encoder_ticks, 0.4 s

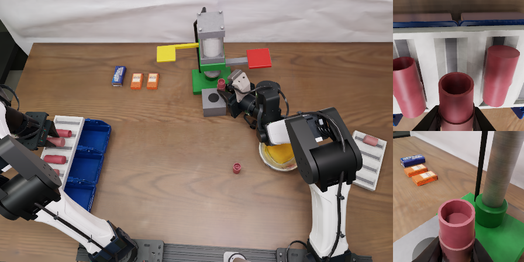R joints 19 127 61 50 -29 -9, 491 0 93, 65 72 -25, 75 -66 2, 25. L joints 43 113 98 -78 8 -42, 279 484 142, 6 -14 -99, 100 -5 7, 25. Camera -6 -4 856, 41 10 -90, 6 -100 -8
2263,3496,2740,2613,1722,1945,25,2536,3336,3160,1166,2140,1566,25

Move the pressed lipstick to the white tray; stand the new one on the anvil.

2263,3496,2740,2613,1722,1945,19,2542,3344,3162,1167,2137,1559,18
